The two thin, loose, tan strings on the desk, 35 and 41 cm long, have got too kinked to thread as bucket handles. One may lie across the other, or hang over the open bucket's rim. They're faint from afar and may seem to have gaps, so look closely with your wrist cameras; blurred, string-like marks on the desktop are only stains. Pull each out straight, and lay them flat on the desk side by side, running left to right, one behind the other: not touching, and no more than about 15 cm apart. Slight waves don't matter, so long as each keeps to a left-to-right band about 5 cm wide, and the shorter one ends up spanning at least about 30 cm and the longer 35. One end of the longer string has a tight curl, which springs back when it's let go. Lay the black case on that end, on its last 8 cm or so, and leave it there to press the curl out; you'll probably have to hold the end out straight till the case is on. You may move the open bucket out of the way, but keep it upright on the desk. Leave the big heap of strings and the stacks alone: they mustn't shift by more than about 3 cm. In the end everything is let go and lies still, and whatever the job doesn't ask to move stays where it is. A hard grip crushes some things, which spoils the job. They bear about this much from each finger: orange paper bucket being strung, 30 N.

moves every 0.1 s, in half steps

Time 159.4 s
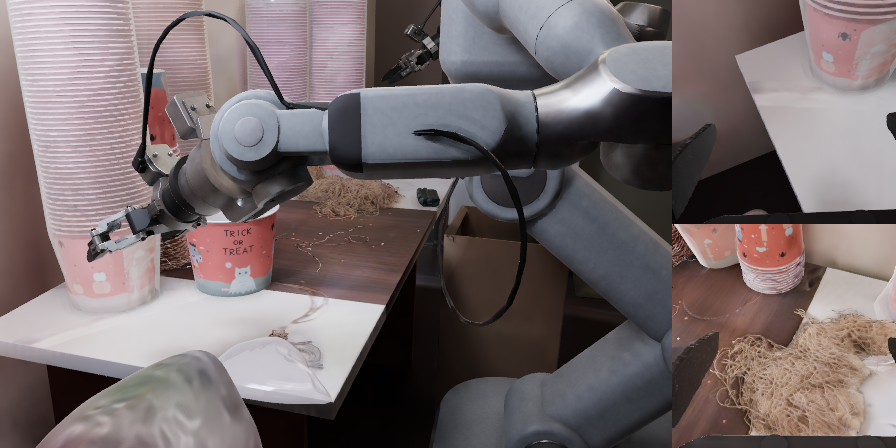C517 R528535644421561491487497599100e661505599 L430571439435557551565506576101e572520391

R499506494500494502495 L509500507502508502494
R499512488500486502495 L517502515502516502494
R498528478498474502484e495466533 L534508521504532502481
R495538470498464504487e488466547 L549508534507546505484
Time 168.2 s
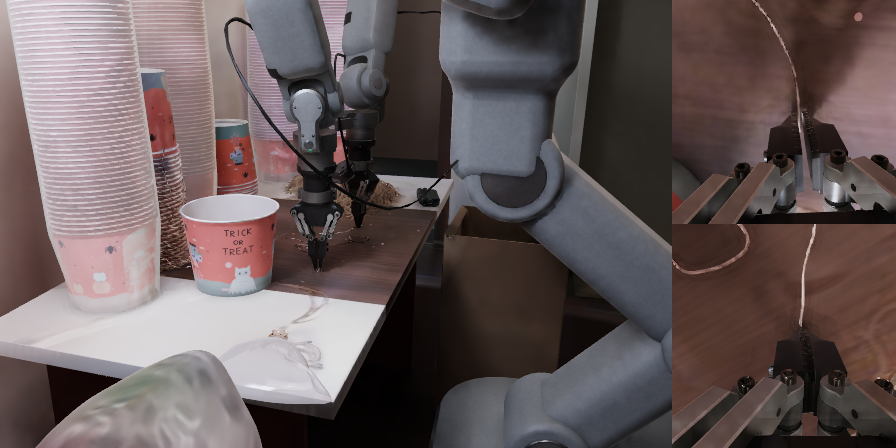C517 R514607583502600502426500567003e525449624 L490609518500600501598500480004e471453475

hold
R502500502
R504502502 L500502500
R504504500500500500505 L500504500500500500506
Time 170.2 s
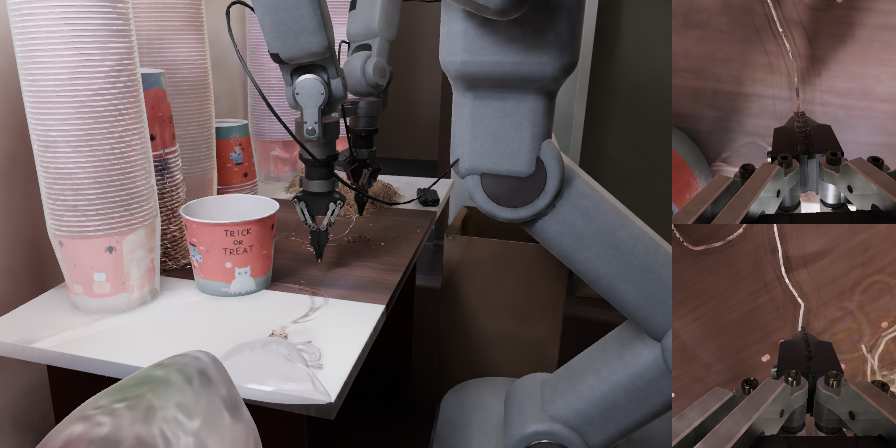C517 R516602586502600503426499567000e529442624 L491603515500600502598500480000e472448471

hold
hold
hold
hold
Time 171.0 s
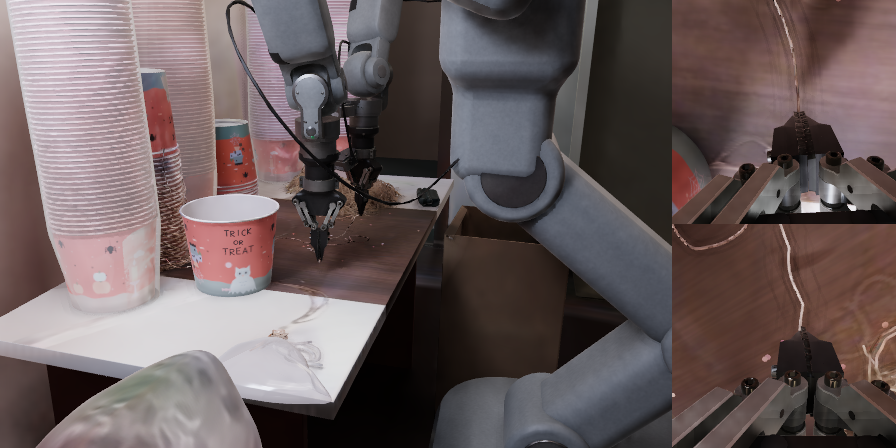C517 R516602586501600502426499567000e530442624 L491603515500600502598500480000e472447471

hold
hold
hold
hold
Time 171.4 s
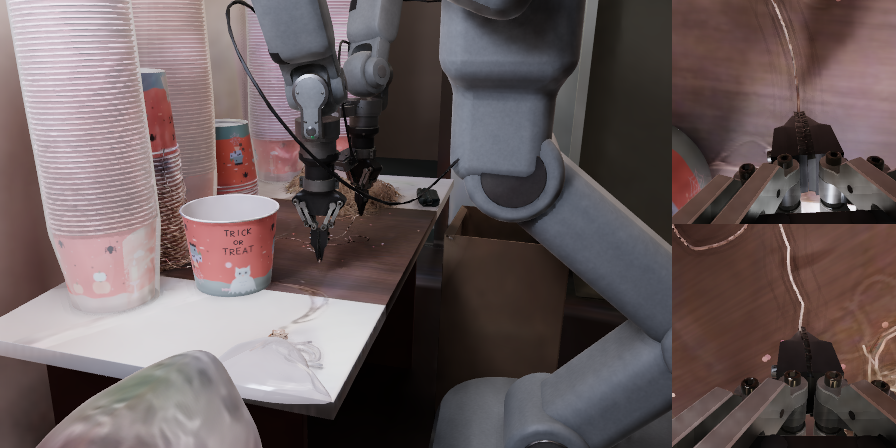C517 R516602586501600502426499567000e530442624 L491603515500600502598500480000e472447470

hold
hold
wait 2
R508494501500494500500 L508494495
R518488502500486500500 L515488489500504500500
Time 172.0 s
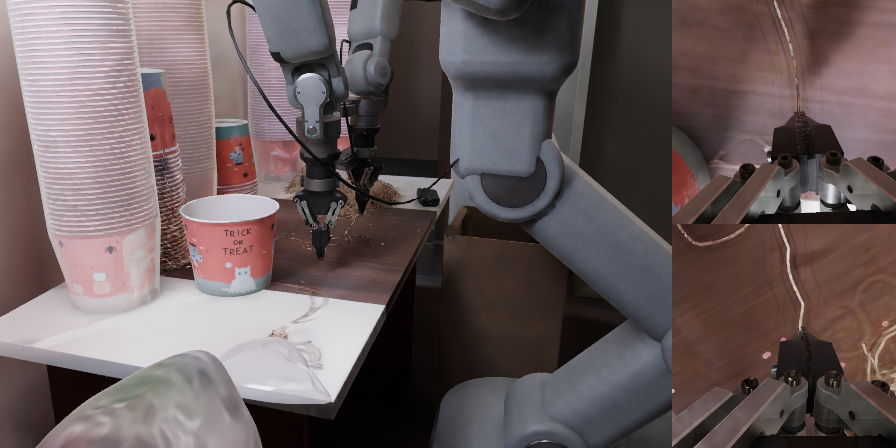C517 R517601586501600502424499565000e530441623 L492602514500600502598500480000e473447470

R544486498500474498500 L538486479500508500500
R562486493500464498500 L556484473500510500500
R581492481500456498500 L578492473500514498500
R590498474500452498500 L586498476500514498500
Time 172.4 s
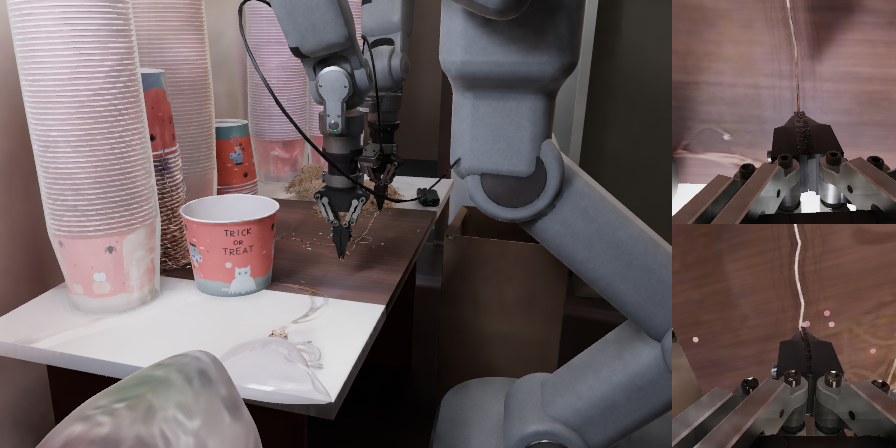C517 R527599585500600503411499545000e531438622 L500600510499600502596501474000e473445470

R580508475500460498500e481518494 L580510479500512498500
R565518480500470496500e478532500 L567518484500510498500
R540526494500484498500 L539526487500506498500
R523532506502492498500 L519530486
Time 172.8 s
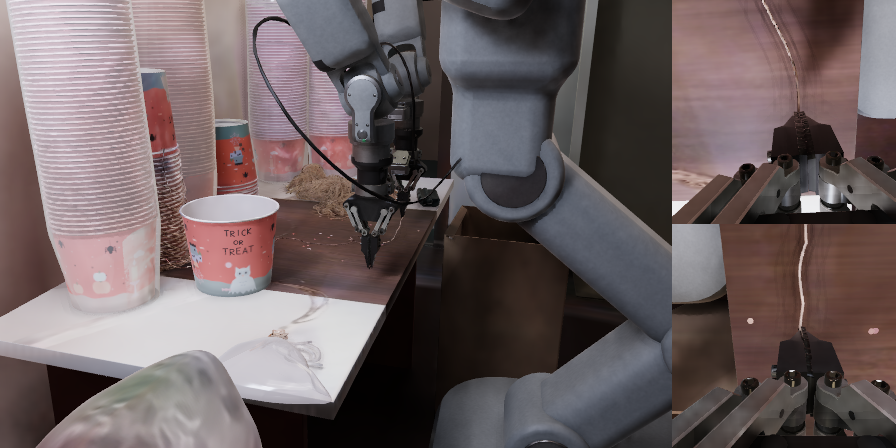C517 R540602582500600502403500523000e527443621 L513604506500600502594500467000e471452474

R511528507 L503528490
R503524508 L497526494e489534489
R499516506 L498518498e491528487
R498512504 L500510500
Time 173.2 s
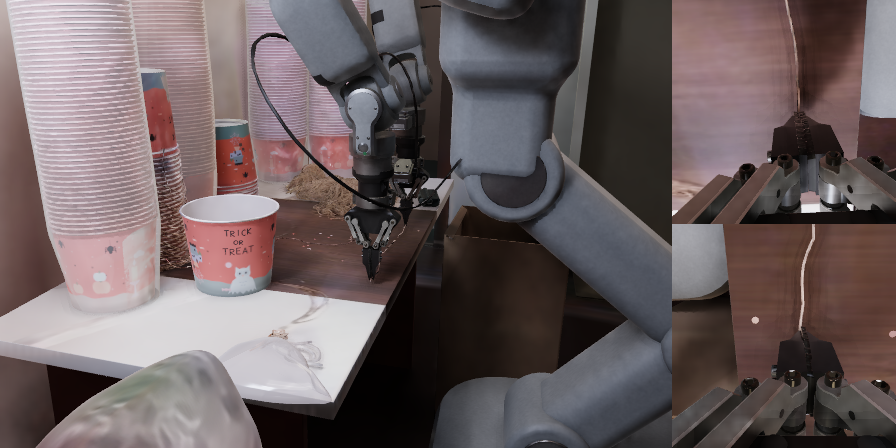C517 R541606583501600503403500522000e524447622 L513608504501600501594500467000e469457473

R496506502 L498504504
R496504502 L496502504
R496502502 L496502504
L498502504
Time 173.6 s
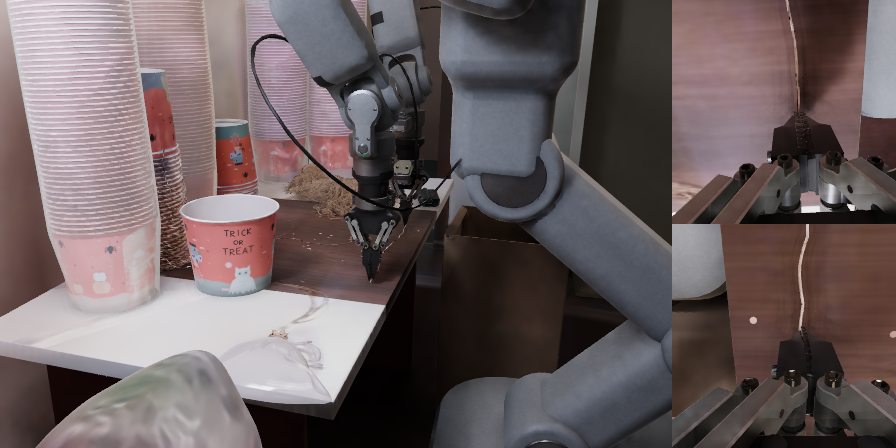C517 R541607583501600503403500522000e524448622 L513608505501600501594500467000e469457473

hold
hold
hold
hold
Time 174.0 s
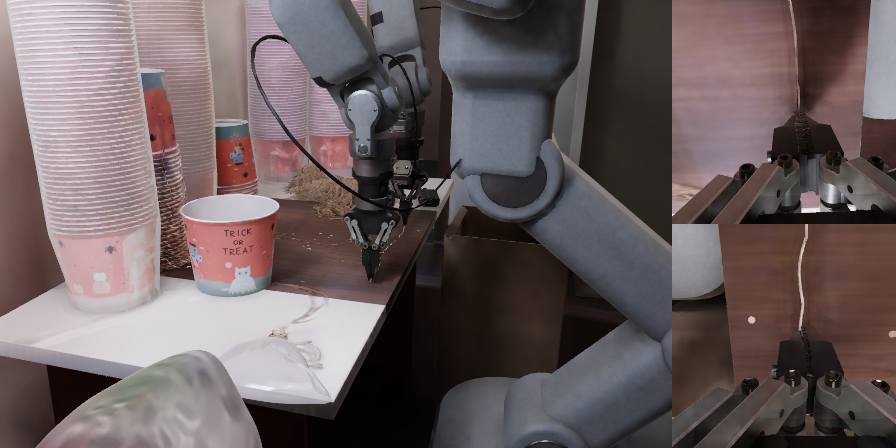C517 R541607583501600503403500522000e524448622 L513608505500600501594500467000e469458473

hold
hold
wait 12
R500500500500500500514 L500500500500500500514
R500500500500500500506 L500500500500500500506
